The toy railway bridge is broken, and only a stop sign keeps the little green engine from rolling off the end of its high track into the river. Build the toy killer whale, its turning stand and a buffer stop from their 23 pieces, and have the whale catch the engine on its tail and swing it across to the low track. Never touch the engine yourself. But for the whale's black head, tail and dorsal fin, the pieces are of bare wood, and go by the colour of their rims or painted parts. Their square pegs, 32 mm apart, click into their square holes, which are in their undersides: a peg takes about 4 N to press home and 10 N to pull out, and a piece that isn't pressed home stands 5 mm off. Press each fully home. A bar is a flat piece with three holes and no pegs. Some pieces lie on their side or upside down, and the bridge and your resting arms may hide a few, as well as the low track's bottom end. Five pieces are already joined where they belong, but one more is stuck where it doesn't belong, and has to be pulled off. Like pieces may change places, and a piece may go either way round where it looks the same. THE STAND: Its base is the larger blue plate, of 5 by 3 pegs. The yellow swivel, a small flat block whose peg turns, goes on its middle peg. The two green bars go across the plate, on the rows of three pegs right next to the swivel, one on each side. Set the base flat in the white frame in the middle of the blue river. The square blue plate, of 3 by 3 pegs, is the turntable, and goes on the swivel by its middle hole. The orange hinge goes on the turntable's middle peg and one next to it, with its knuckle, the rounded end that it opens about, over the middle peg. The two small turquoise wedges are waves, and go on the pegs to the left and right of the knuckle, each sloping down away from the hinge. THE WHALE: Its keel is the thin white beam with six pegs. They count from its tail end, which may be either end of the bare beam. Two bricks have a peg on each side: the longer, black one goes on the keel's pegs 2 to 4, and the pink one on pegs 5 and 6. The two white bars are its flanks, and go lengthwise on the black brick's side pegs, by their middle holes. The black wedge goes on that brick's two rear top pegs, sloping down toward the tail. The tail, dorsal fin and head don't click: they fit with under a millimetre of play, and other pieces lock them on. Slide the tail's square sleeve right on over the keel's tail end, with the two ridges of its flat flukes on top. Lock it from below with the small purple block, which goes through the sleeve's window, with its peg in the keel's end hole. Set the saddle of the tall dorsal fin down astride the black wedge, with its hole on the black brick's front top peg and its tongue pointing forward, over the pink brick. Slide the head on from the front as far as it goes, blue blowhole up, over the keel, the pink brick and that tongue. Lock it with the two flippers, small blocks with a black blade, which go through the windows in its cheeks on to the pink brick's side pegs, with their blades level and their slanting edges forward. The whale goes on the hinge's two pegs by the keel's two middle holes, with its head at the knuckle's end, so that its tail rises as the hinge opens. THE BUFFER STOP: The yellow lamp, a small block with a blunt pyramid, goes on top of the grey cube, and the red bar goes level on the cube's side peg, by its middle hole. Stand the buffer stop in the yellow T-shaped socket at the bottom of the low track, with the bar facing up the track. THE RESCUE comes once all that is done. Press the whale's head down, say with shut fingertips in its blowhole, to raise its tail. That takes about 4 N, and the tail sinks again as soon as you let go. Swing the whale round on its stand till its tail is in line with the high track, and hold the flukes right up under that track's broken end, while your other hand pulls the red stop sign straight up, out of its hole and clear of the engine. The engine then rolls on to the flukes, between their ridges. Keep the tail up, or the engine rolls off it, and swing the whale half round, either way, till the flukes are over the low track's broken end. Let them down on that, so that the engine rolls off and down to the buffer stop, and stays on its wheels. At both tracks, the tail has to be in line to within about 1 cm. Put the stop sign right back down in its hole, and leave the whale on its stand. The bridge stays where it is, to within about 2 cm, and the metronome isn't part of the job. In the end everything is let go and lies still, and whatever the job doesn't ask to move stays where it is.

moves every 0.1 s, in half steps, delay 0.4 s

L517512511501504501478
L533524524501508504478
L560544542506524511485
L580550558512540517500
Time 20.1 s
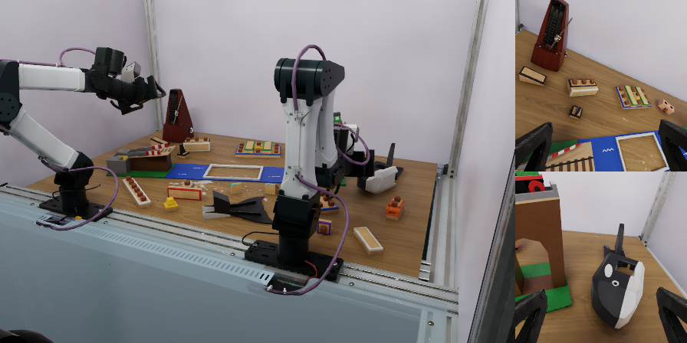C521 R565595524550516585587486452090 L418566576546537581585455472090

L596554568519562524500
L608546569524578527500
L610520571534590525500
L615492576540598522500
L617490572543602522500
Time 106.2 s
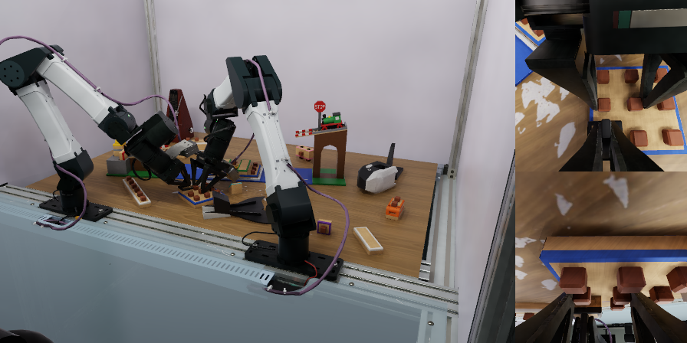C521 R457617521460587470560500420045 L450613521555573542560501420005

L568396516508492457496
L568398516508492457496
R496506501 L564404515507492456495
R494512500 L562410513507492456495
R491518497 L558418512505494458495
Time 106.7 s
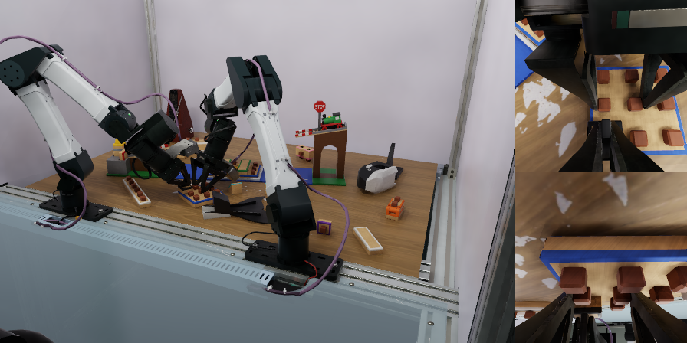C521 R457617521459586470559500419045 L451612521554573542559502420005

R490520496 L557420511505494458496
R491520497 L557420511505494458495
R490520496 L557420511505494458495
R491520494 L557420511505494458496
R491520494 L557422511505494458495
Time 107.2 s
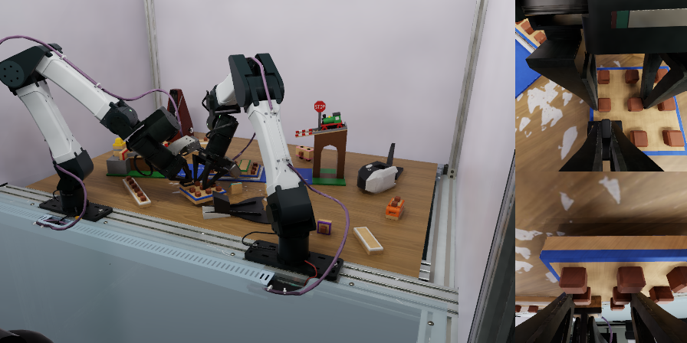C521 R458615522459586471559501419045 L452610522554572543559503420005

R491520494 L557422511505494458496
R491520494 L557422511505494458495
R491520494 L557422511505494458495
R491520494 L557422511505494458495
R491520494 L557422511505494458495
R500500500500500500490 L500500500500500500495
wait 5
R517522505503500489490 L514482503501498487496
R533542509504500479490 L527464504503498480496
R548560514505500469490 L537446508504496473496
R565576516507500459490 L547428509507496467496
R574584516507500456490 L552422512502496466496
R582590519506500450490 L558414512501496465496
R581590517506500450490 L555418512504496470496
R562570511502502463490 L533456501506498489496
R500500500500500500490 L500500500500500500495
R500500500500500500490 L500500500500500500495
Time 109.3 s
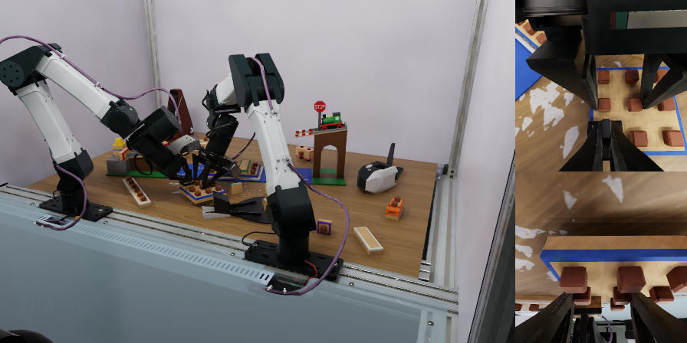C521 R459616523461588472559501420045 L453607523556571544560502420005

hold
L501504499
L500508500
L497518497497502506495
L479562490495506523495
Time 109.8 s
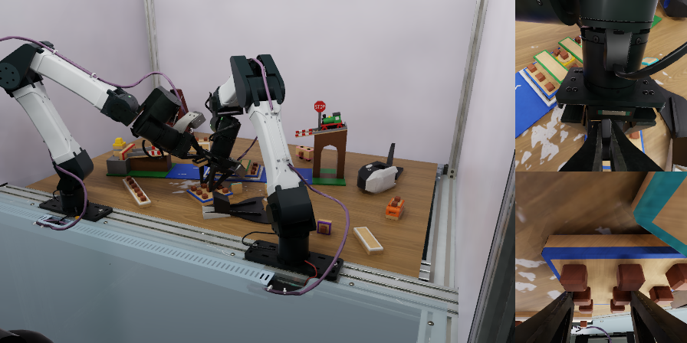C521 R462618524464590474558500419045 L460593524565558548562495422005

L464606485492510540495
L463608483493510541495
L464602485492510540495
L469582483493508533495
L473556488495506526495
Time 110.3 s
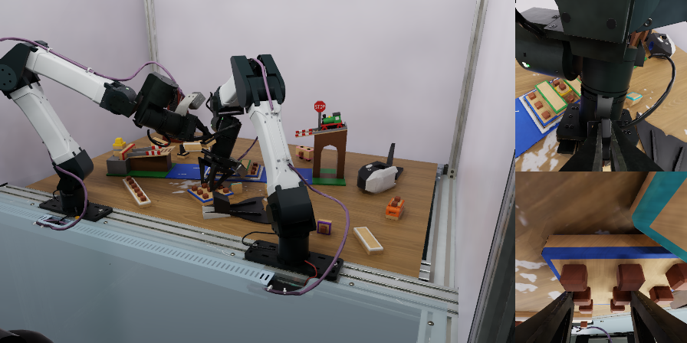C521 R463618525464590474558500419045 L466580526573545552563485424005

L473554490496506527495
L473554490496504527495
L473554490495504526495
L473552490496504524495
L476550490496504524495
L476550490496504524495
R500502500500500500523 L476550490496504524495
R500502500500500500523 L474548492496504524496
R500502500500500500519 L474546492497504523496
R494504506 L472546498499502524496
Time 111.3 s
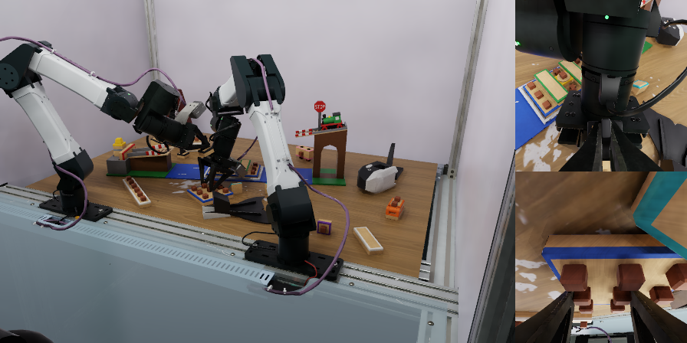C521 R462618525464590474558500419045 L464586526571550551563488423005

R496502504 L473546496499502524496
R496502504 L473548496499502524496
R496502504 L473548496499502524496
R500490508 L473548496499502524496
R506478511 L473548496499502524496
R510468515 L473548496499502524496
R514456517 L473546496499502524496
R519444524 L473548496499502524496
R523434528506502503500 L474548495499502524496
R533422532507508504500 L473548493497502523496
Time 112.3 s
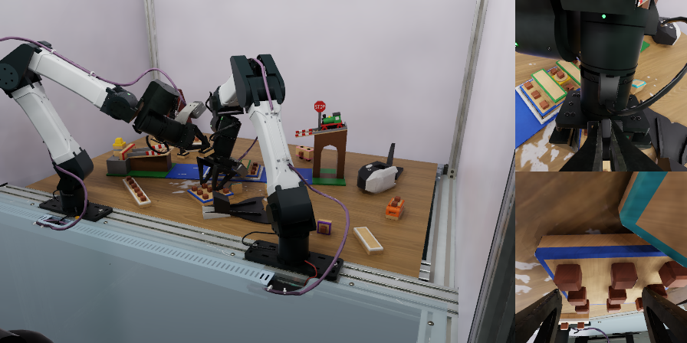C521 R463617523466590473559497419066 L464586525571550549562487423005

R537410533509512506500 L474548492497504523496
R549394536509522508500 L453548485496504524496
R560384536507530510500 L432546481499502524496
R571378522506542508500 L419496497499488507496
R579376510502550507500 L427432512501474482495
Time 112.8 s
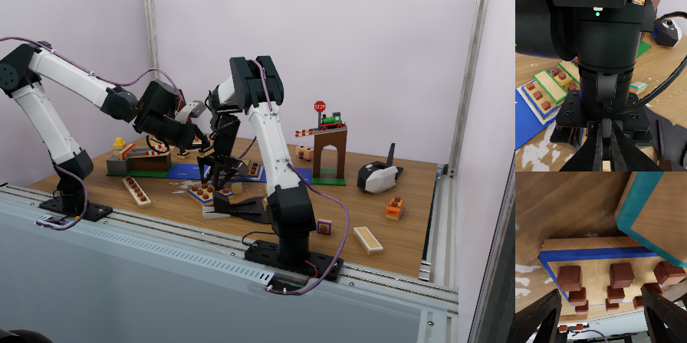C521 R465617524470591471559494420066 L464586526571549550563487423005

R558388492503532506500 L424400555501452473496
R534404471501510504500 L416400589501436479496
R505438455499484504500 L414402631500418486496
R485464446496468504500 L421388655498404487496
R482476449496462504500 L433380663500398483496
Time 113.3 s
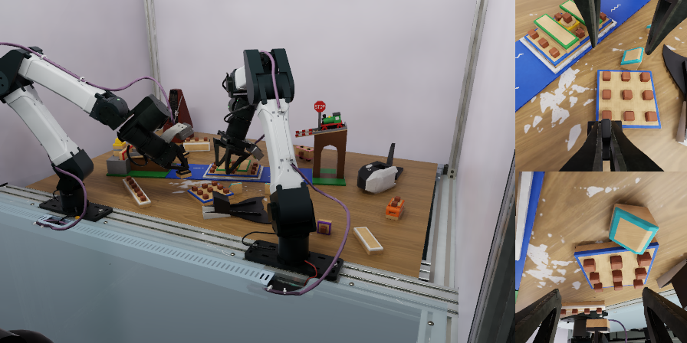C521 R475605532463591482543499410066 L448600521560567544562496422005

R487482453499462504500 L440388662501398484496
R500482466497474503500 L441412658504398487496
R510482479497484503500 L440428653504398490496
R518482484496492501500 L441444652507398490496
R518482487496496501500 L441446655513398490496
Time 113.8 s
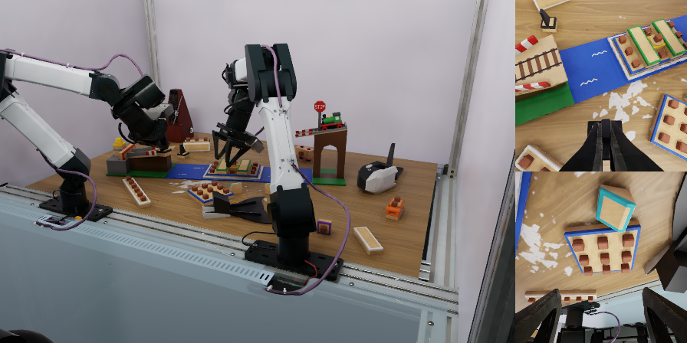C521 R473600527464591478551499414066 L431591543532574560592493461005

R520482488 L443464656514396494496
R518482490 L443480656514396497496
R515484490 L442494651516400498496
R511484494 L441500646518404501496
R500500500500500500500 L500500500500500500496
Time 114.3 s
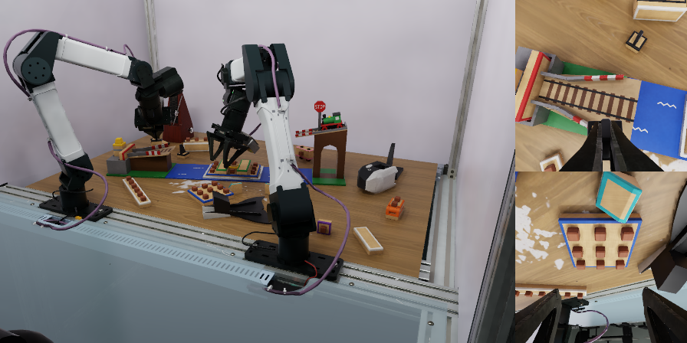C521 R471599525465591476558501419066 L420592565493582556599498515005

R500500500 L500500500500500500496
L505490466507522498495
L516474455503520497496
L515478456504520496496
L514482466496514501495
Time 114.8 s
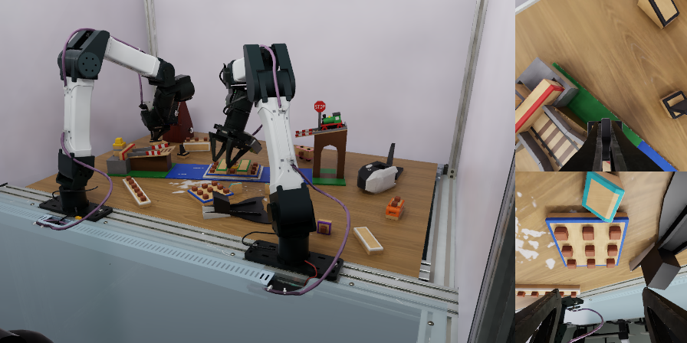C521 R473599523466590472559497420066 L413600585466585540581504559005

L511488489496510501496
L510488490497508500496
L510490490497508500496
L510488490497508500496
L510490490497508500496
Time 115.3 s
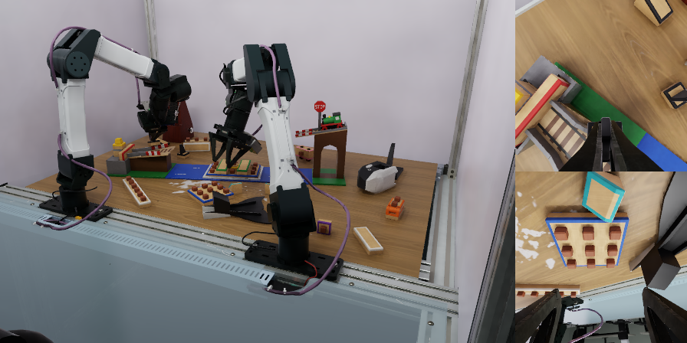C521 R473599523466590472560497420066 L413598581469584545583502555005

L510490490497508500496
R500496500 L510490490497508500496
R500496500 L510490490497508500496
R500496500 L510490490497508500496
L510490490497508500496
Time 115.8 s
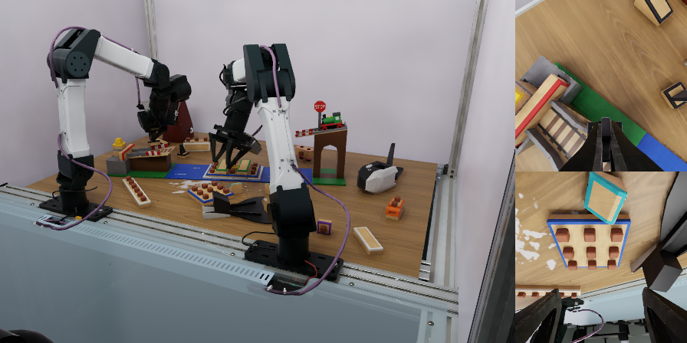C521 R473600523466590473560498420066 L413598581469584545584502555005

L510490490497508500496
L510490490497508500496
L510490490497508500496
L508476494497508500496
L507464496497508500496
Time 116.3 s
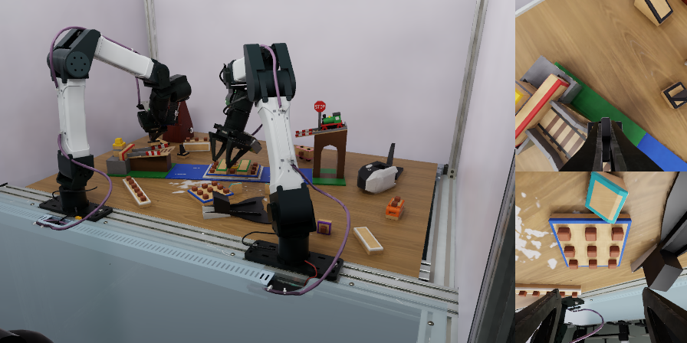C521 R473599523466590473560499420066 L413598581469584545584502555005

L506452500497508500496
L506440506500506500496
L506430517506504500496
L505422527511502500496
L506428537518500498496
L505438538521500498496
L503450537521500498496
L505452538524498498496
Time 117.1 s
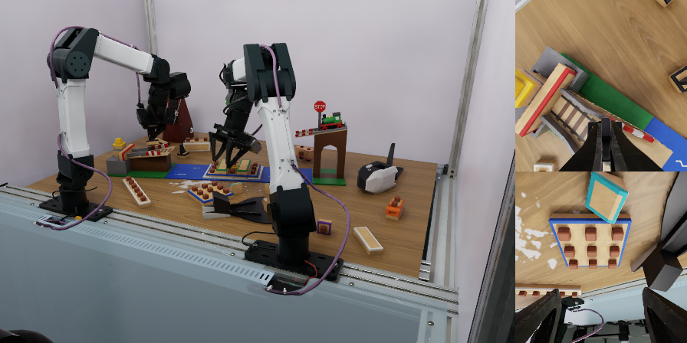C521 R473599523466590473560499420066 L413596577470588536586508551005

L506450540525498497495
L506450542525498497496
L505454538524498498496
L499462533521498501496
L495474523517498503496
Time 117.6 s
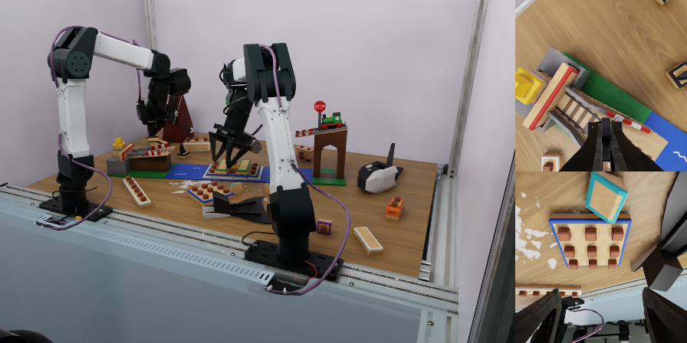C521 R473599523466590473560499420066 L413594577470589535586509550005

L496482516513498501496
L499486510508498500496
L500490506
L500492503
L500494500
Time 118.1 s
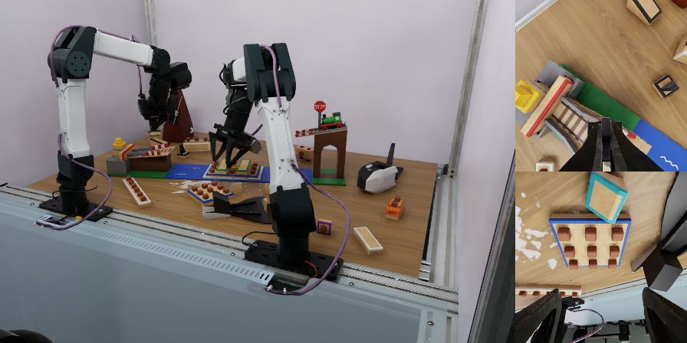C521 R473599523466590473559499420066 L414590580470586541586506550005

hold
hold
hold
hold
hold
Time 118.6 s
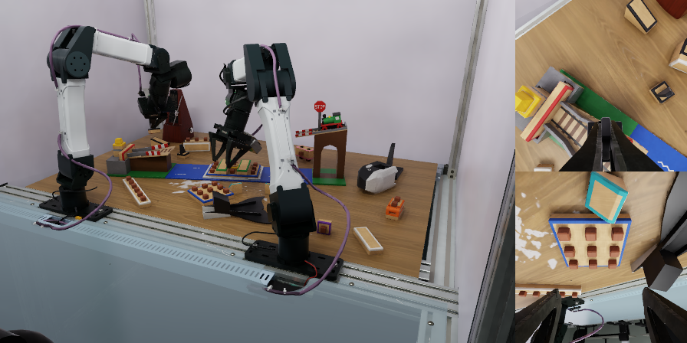C521 R473599523466590473559499420066 L414588582470585544586504551005

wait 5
L496508516500496500496
L491514533499490501496
L484522560503476506496
L481536579504464510496
L477552587507450515496
L470556585510442518496
L464564574514436522496
L461572563517434525496
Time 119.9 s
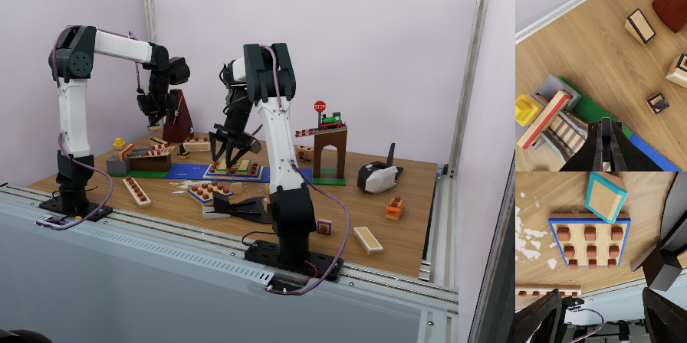C521 R473599523466590473559499420066 L412587587468584544582502557005

L464586540519440527496
L466596523517448528496
L470590505512462522496
L477580497509474520496
L482560496506484514496
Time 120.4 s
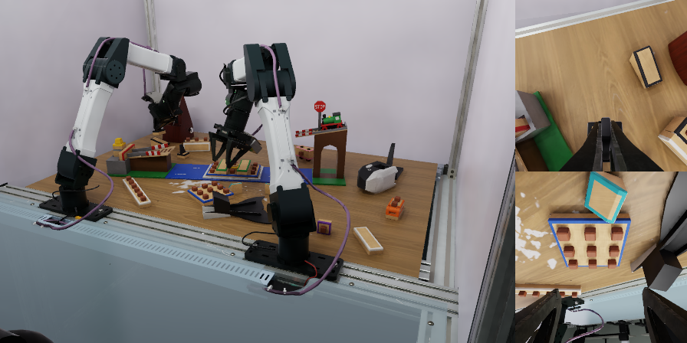C521 R473599523466590473559499420066 L411598606450578537559500581005

L486550497503492511496
L487540496502496510496
L486536492499498510496
L484532487496498513496
L483530486493498513495
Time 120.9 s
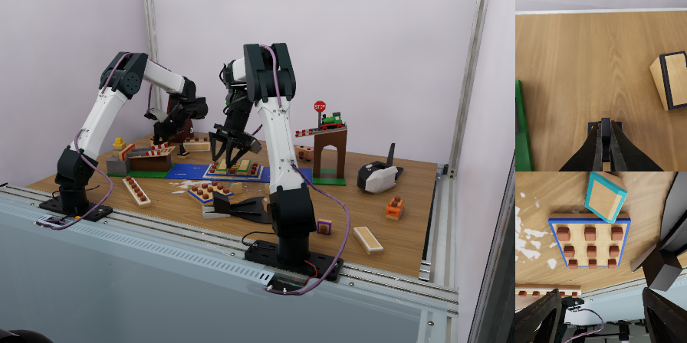C521 R473599523466590473559499420066 L408611608437572531542498591005

L483528486493500513496
L486528486493500513496
L486526486492500511496
L490518490494500509496
L496508493
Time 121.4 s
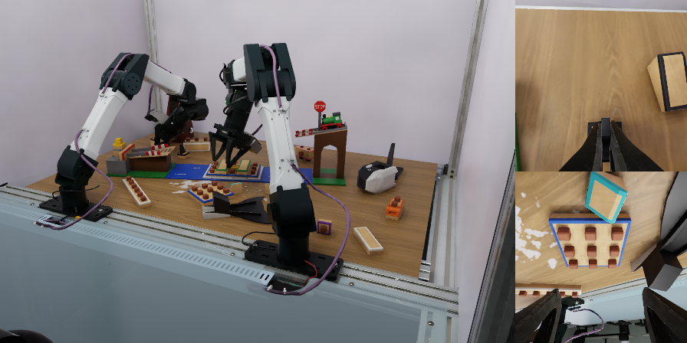C521 R473599523466590473559499420066 L408613609438571532541494591005

L499498496
L500498497
L501498496
L501498496
L501498496
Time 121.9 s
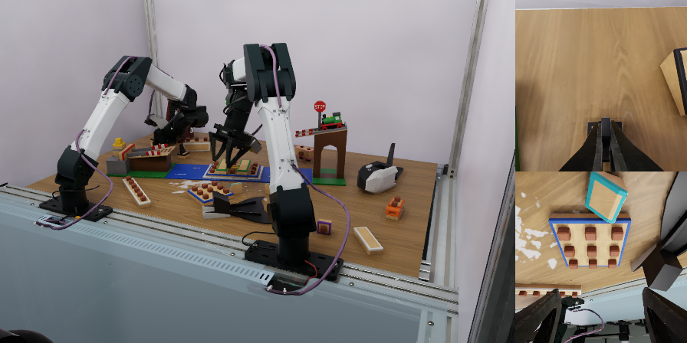C521 R473599523466590473559499420066 L407616608434569530541499591005

hold
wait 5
L501498501500500497523
L501498501500500497523
L501498501500500497520
hold
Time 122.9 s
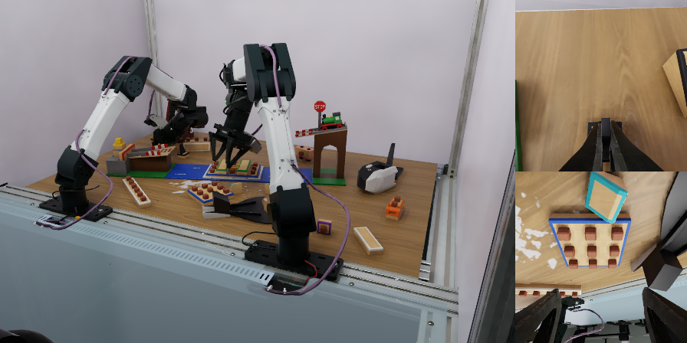C521 R473599523466590473559499420066 L406616607433568530541500591005

hold
hold
hold
hold
hold
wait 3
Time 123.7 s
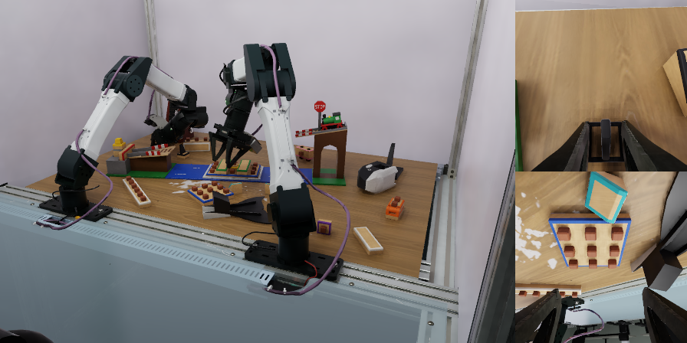C521 R473599523466590473559499420066 L406617607433568530541500591027

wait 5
R523500494499500499487 L516484496
R545500488499498499487 L528470488
R582502476503494494491 L538450490504498499500
R613502465506490491500 L545434494508496497500
R644498453514482489500 L531420517520492491500
R658492453522474486500 L512414534524488487500
R669496450527466481500 L492402554534486483500
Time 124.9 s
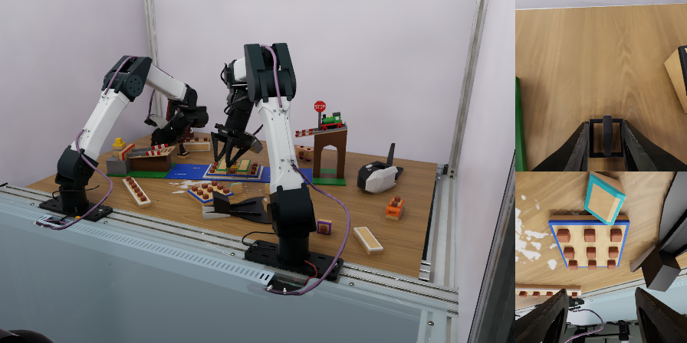C521 R475599523466590473559498419054 L408616607434569529541501591027

R673502454531462477500 L482382570541484478500
R675508455532458476500 L474360581551484474500
R676510457532454473500 L473342588556484471500
R676510460532454473500 L474332584559488471500
R678510461531452471500 L477328581560490472500
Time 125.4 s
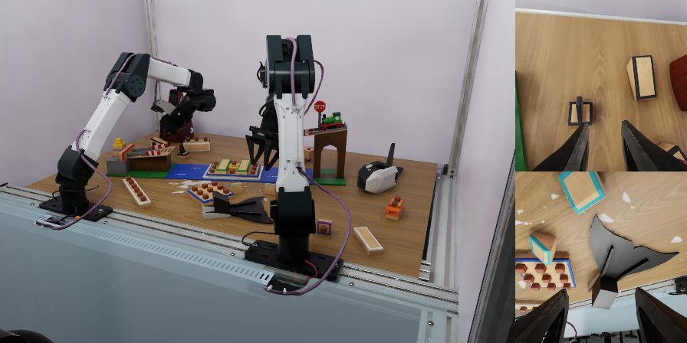C521 R503598515474594477563499422054 L415602611440571536539486591027

R678510461527454473500 L484326571561496475500
R678510461524456473500 L488322564561500478500
R675510461518460479500 L508320549558512481500
R672510461513466481500 L525314538555520484500
R658510464508470486500 L567368512531538497500
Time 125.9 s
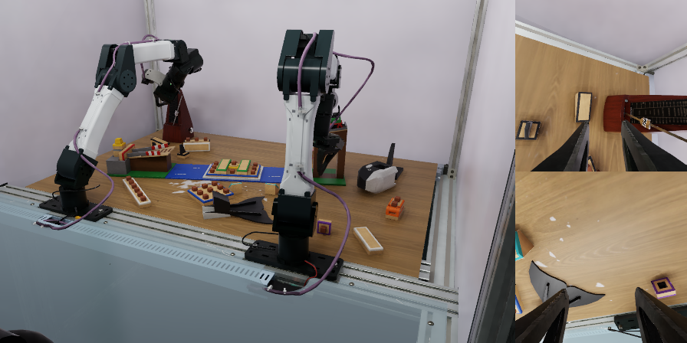C521 R536598505488599491574503433054 L411575625449568553525453584027

R651512474504474490500 L606420492509554508500
R630524484503478491500 L616510467478558523500
R613532487503480494500 L617576452457560533500
R575546492503484494500 L570624437441548540500
R551554499503486494500 L529656428430540546500
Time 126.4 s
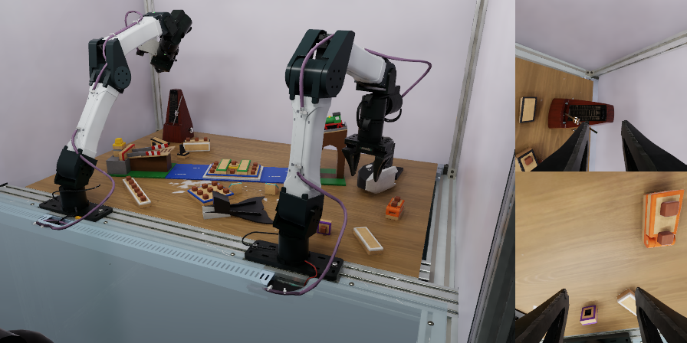C521 R567599495497600498581502441054 L413547631462556574527430566027

R531542505504488493500 L481660417426528548500
R518532507503490494500 L455636409428522545500
R510528501500494497500 L437602405437514536500
R506524500 L424578406444508532500
R504524499 L417556416452502526500
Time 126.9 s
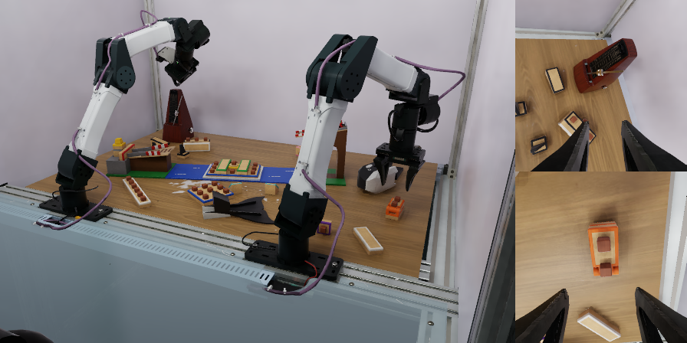C521 R584603492498600499584501445054 L430563619473571565560460569027

R504524499 L413544429459496525500
R503522497 L422532443468494519500
R503514500 L430526451472492517500
R503506500 L453514468482494510500
L472504483490496507500
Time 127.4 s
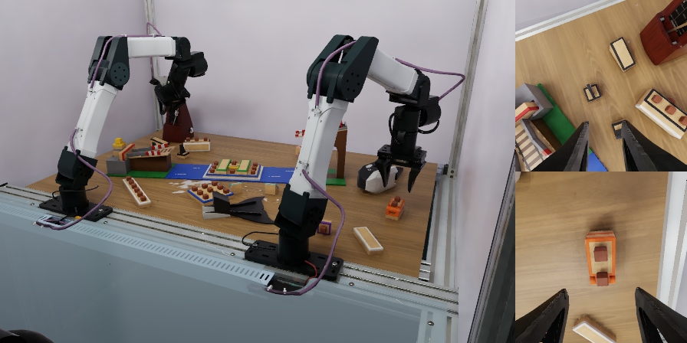C521 R585605493500600501585501447054 L418583602460584536570503571027

L484500493496498504500
L490500496
L490500496
L490500496
L491500497
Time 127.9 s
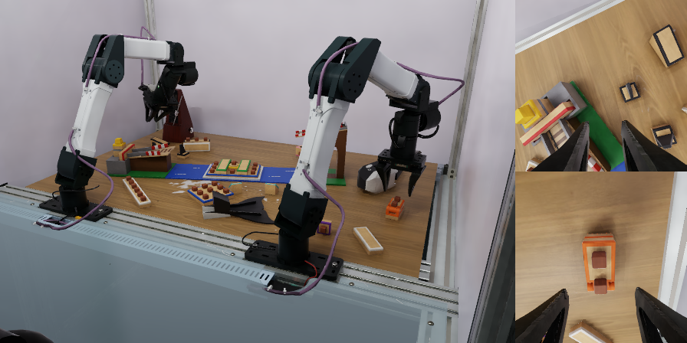C521 R585607493500600500586500448054 L409587595453585523567517572027

L493498499
L493498502
L496498501
L497498503
hold
hold
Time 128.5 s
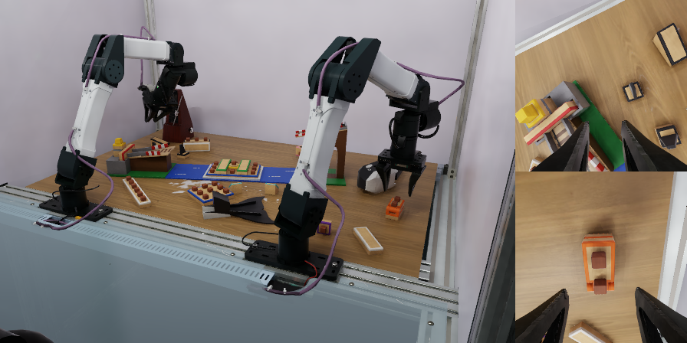C521 R586607493500600500586500449054 L409587594452585522567519572027

R499516504500496500500
R497532509501492501500
R499548510501492501500
R502554510501494501500
R504544513
R509536514504496496500
R509528514504496496500
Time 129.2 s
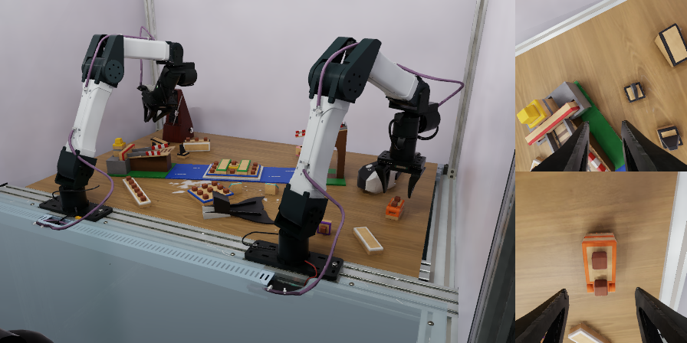C521 R585609492499600499586500449054 L408587594452585522567519572027

R507526513504496496500
R504526513
R503520511
R503518511
R503518511
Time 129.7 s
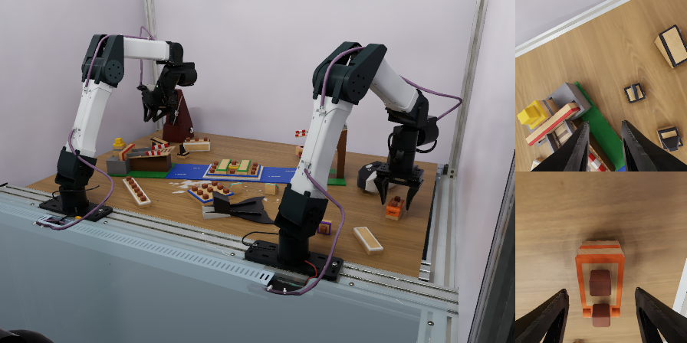C521 R585617492498600499587501450054 L408587594452585522567519572027

R502520510
R500516508
R500512508
R502506510
R502504510
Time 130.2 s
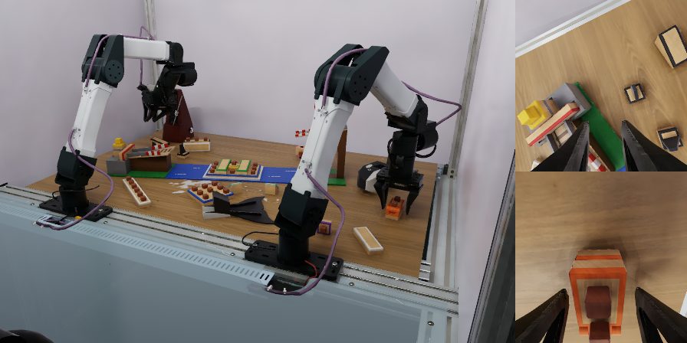C521 R585620493499600499587501450054 L408587595451585522567520572027

R500504508
R500504508
R499504507
R500504506
hold
